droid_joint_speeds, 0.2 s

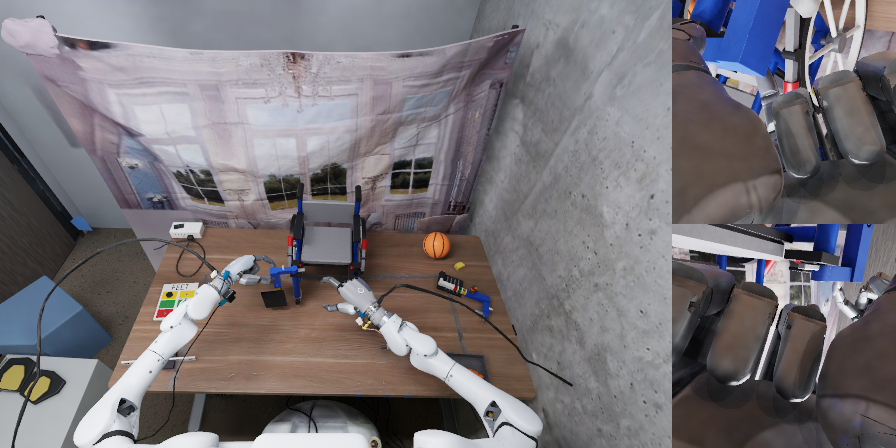R joints -37 -64 -46 -118 -23 2 -20, 519 -15 251, 37 67 -64, -80 -12 -59, 67, tips -63 -118 236, -60 -197 237, -25 -138 135, -4 -141 131, 14 -147 123. L joints 43 64 25 -103 -14 -1 -9, 600 175 245, 11 -71 -69, 99 13 3, 47, tips -65 134 221, -65 193 223, -30 148 123, -9 149 120, 11 155 112. Camera -74 -9 1244, 67 -3 -74, -1 -100 3

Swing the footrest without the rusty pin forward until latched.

[0.00, 0.00, 0.00, 0.00, 0.00, 0.00, 0.00, 0.27, 0.000, 0.000, 0.000, 0.000, 0.000, 0.000, 0.000, 0.000, 0.000, 0.000, 0.000, 0.000, 0.000, 0.000, 0.000, 0.70, 0.40, -0.35, -0.73, -0.21, 0.42, 0.66, 0.48, 0.000, 0.000, 0.000, 0.000, 0.000, 0.000, 0.000, 0.000, 0.000, 0.000, 0.000, 0.000, 0.000, 0.000, 0.000]
